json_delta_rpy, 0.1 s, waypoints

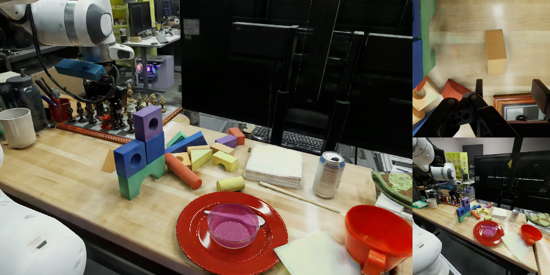R 441 281 170, 0 0 -100, -8 100 0, 60. Camera -79 -352 522, 76 44 -48, 51 -86 2

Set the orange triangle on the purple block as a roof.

{"arm": {"position": {"x": 1.3, "y": -0.2, "z": -23.3}, "rotation": {"roll": -0.1, "pitch": -0.1, "yaw": -1.6}}}
